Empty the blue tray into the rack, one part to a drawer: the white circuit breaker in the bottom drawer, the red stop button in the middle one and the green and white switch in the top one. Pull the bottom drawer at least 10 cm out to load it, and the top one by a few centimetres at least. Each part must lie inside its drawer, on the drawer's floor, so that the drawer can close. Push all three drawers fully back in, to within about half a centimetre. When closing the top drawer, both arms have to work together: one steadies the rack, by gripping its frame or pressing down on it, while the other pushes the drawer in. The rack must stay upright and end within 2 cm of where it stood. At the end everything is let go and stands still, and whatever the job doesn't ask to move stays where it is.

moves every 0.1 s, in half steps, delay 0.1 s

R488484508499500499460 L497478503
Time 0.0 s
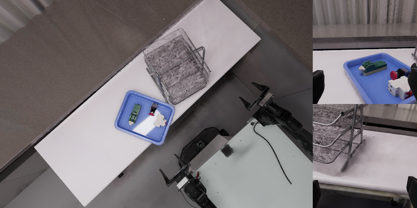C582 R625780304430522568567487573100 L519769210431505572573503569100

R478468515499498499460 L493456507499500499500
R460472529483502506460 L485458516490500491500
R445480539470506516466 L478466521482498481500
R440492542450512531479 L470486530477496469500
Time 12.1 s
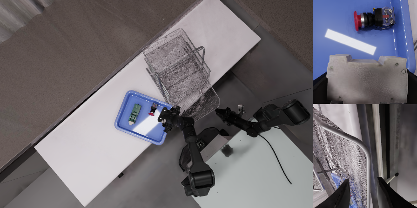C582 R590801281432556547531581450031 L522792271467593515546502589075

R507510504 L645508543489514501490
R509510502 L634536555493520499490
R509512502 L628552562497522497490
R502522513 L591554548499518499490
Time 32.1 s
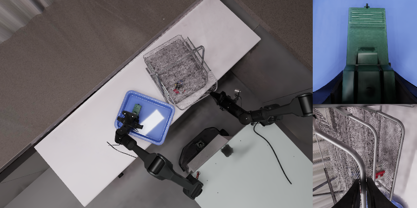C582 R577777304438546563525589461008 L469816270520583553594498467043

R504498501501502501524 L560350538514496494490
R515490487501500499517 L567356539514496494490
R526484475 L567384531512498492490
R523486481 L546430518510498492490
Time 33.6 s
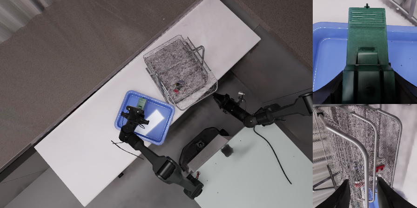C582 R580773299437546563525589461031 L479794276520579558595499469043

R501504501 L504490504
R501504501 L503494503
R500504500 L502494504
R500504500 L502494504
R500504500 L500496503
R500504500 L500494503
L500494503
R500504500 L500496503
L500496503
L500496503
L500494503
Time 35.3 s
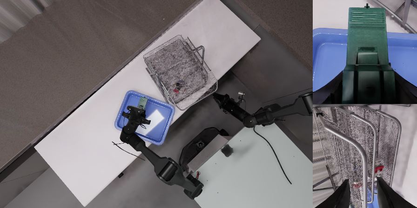C582 R580774300437546563525589461031 L482789276520578559596498471043

L578382542511484499490
L584380544510484501490
L594398548506488503490
L603416550503492506490
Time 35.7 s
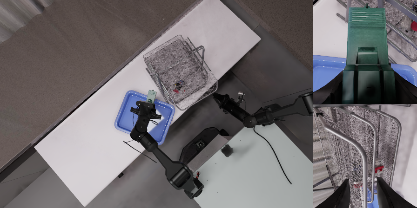C582 R580774300437546563525589461031 L496769283517575564597498476043

L609448564499496507490
L610470578498498511490
L609496591498498511490
L607516597498498511490
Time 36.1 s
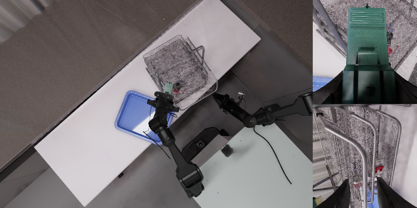C582 R580774300437546563525589461031 L518760291518577561597498474043

L597538596501498511490
L586552592501498511490
L556550575505496513490
L530540559508496512490
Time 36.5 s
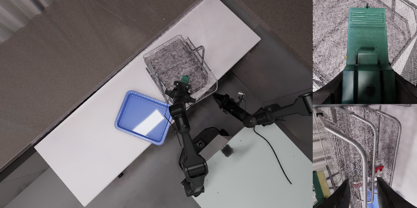C582 R580774300437546563525589461031 L539767302519581555595498470043

L503530544510494512490
L485530535512494511490
L479520529512494511522
L477508528512494511522
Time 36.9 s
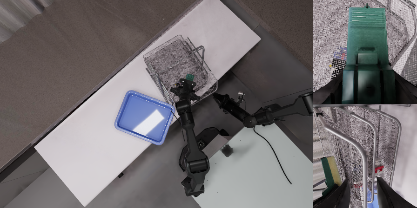C582 R580774300437546563525589461031 L544774305518582554595499470044

L479498526512496511518
L480498522510496509500
L481498521510496509500
L481500521510496509500
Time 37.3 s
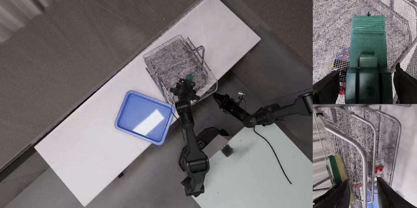C582 R580774300437546563525589461031 L543774306517582555596500471064

L481500521508496510500
L482510516505498510500
L484520512500498508500
L482494508502498510500
L480468504503500511500
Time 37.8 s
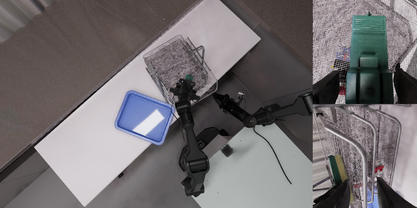C582 R580774300437546563525589461031 L543775306517582555596500471064

L474434511512508538500
L467406519521516563500
L447406538528518585500
L432416554533520595500
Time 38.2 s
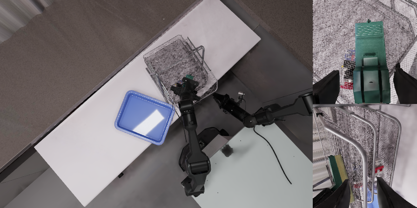C582 R580774300437546563525589461031 L542766305508582556592516465064

L414432573533520600487
L405436587533520603487
L407438591529520605493
L412440591523522608500
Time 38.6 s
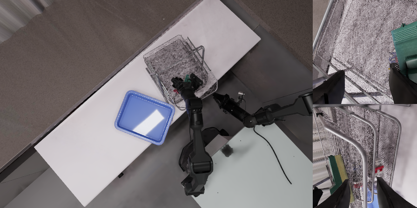C582 R580774300437546563525589461031 L531758313479572566570558458052

R492506512 L421444593519520598500
R484512523500500503500 L425446597517518591500
R480514528 L440458586516514566500
R480516525 L453470576516510545500
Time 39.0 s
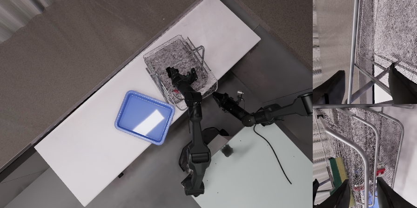C582 R579774302438545564525589463031 L519757324458557571536582455051

R487510515 L471468552514508529460
R493504507 L478460534515506525460
L483454519514506521464
L485454516514504521483
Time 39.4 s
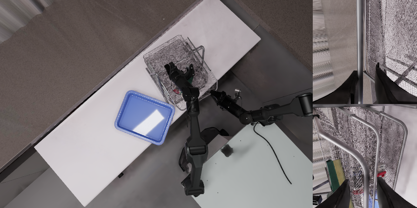C582 R577776304437544564526589463031 L516758331456552573528585455011

R500500503496504502500 L489468512509504519500
R500500503496504502500 L489466512509504519500
L489468512509504519500
R500498503496502502469 L489466512509504519497
R499498501497502503469 L489466512509504519497
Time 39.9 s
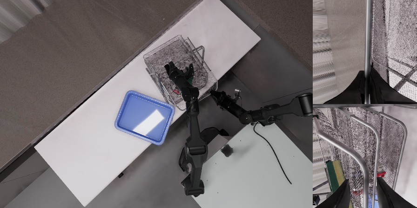C582 R577776304437545564526589463023 L515758331456552574528586456004

R499498501497502503484 L489468512509504519497
R499494501497502503491 L489468512509504519497
R499494501497502503491 L489468512509504519497
R499494501497502503491 L489466512509504519497
R499494501 L489468512509504519497
R499494501 L489468512508504518497
R491492516 L489480509505502518497
R483490531499504504491 L489492509501502517497
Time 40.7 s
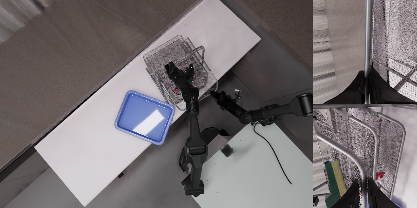C582 R577777305437546563526589462010 L515758331456552574528586457004

R468486552500504506491 L488504508498502514497
R458484570500504506491 L485514505495500514497
R454482577500504508491 L486524503494500513497
R454480574500504508491 L485534502489498512497
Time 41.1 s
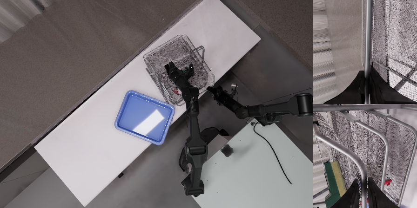C582 R572777312438546563526588461010 L515758331456552574528586457004

R465478560500504508491 L485534502489498512497
R472478545500504508491 L485532502491500513497
R484478526500504508491 L486520503494500513497
R491480516500504508491 L486508506498502514497
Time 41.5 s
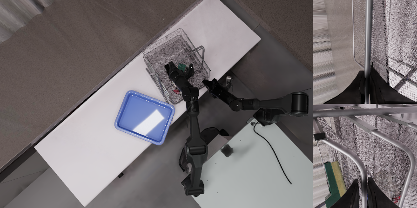C582 R567777321438546564526588461010 L515758331456552574528586457004

R495480506499502507522 L488496508501502517497
R493482505498502509522 L489486509504502517497
R494484503499502507516 L488476510506504517497
R497488500 L489464512509504519497
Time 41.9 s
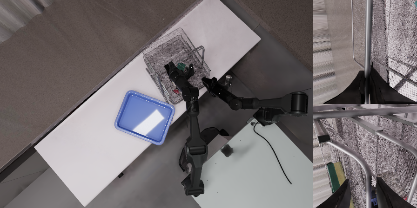C582 R566776322438545564524589460030 L515758331456552574528586457004

R506482484 L489466512509504519540
R515474468499498501500 L489468512508504518540
R541464437 L491468510508504518536
R563458416501496499500 L492468512509504517516
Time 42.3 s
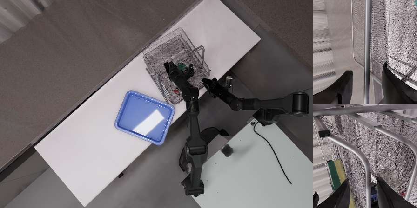C582 R567774319437546563524588459031 L515758331456552573527586456040

R567464420501498499539 L505456491509504517500
R562472435503498497539 L518446471506504517500
R541486461503500497524 L519418428508504515500
R523494481503498497505 L521388400508502515500
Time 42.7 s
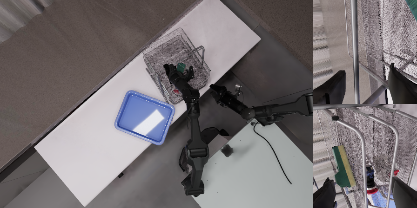C582 R576768307436546562524588460067 L516758326455554571527584453050

R510500492 L511386405511502515520
R503502494 L501400422511500515520
R503502494 L495438461508500515511
R503502494 L492470490505502515500
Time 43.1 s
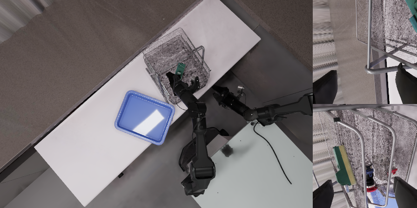C582 R577768306437546562524588459069 L519743309454552572528585456069

R503502494 L493484510503504514500
R501502496 L495488514502504515500
R501502496 L494486516505504515500
R501502496 L494484516505504515500
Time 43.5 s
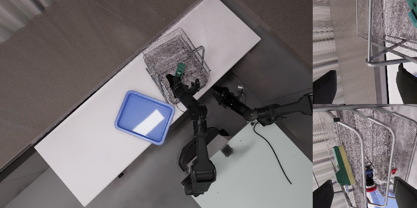C582 R578768306437546562524588460069 L518742307453553571528585455070

R501502496 L495484517505504515500
R501502496 L495484517505504515500
R501500496 L495484517505504515500
R501500496 L494484516505504515500
R500500497 L494484516505504515500
R500502497 L495486517505504513500
R501502496 L496486516505504513500
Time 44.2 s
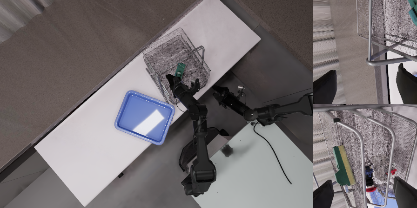C582 R578768306437546562524588460069 L518741307453552571527585455070

R500502494 L496486516505504513500
R498500496 L496486516506504511500
R498500496 L496486516506504511500
R498500496 L496486516506504511500
R498500496 L496486516505504513500
R498500496 L496488516505504513500
R498500496 L496490513503502508500
L498494511503502508500
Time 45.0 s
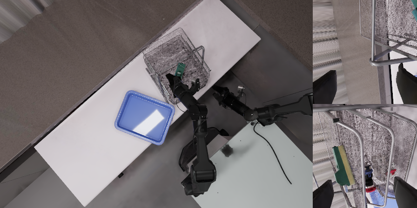C582 R578768306437546562524588460069 L518740308452550572525586456070

L498494511502502507500
L498494511502502507500
L498496511502502507500
L498496511502502507500
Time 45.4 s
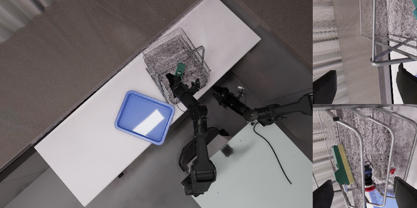C582 R578768306436546562525588461069 L518740308452550572525586456070

L498496511502502507500
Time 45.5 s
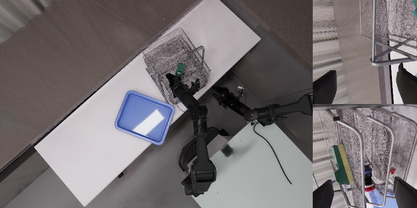C582 R578768306436546562525588461069 L518740308452550572525586456070

done
